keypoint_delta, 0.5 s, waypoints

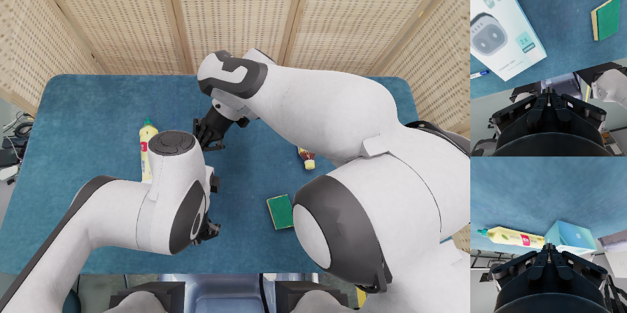R -104 740 301, -56 68 -48, 63 -3 -78, 1. L -86 670 45, 1 93 -36, 97 -9 -22, 1. Camera 856, 1 93 36, 100 -1 0

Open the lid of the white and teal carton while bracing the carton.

R488530498496484483492485491 L500558510515494492523491478
